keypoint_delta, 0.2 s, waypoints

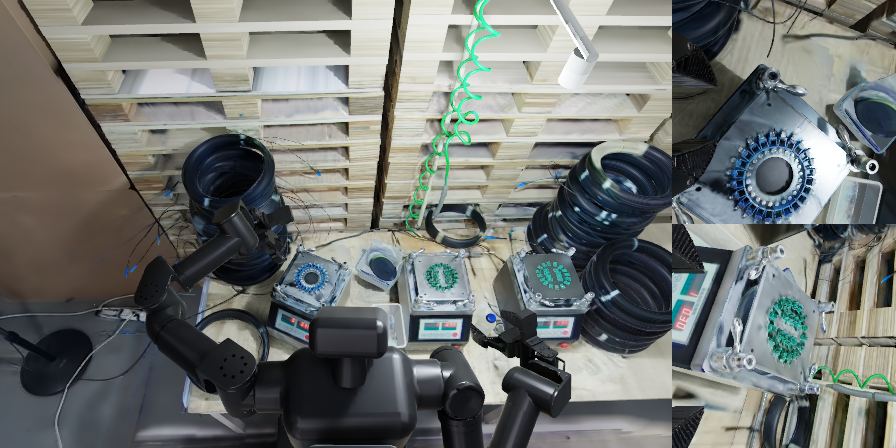R 462 1188 466, -32 58 75, 92 2 38, 105. L -187 1176 694, 34 94 8, 28 -1 -96, 45. Camera 1518, 0 82 57, 100 0 0

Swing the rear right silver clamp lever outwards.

L515498515492503502501501494
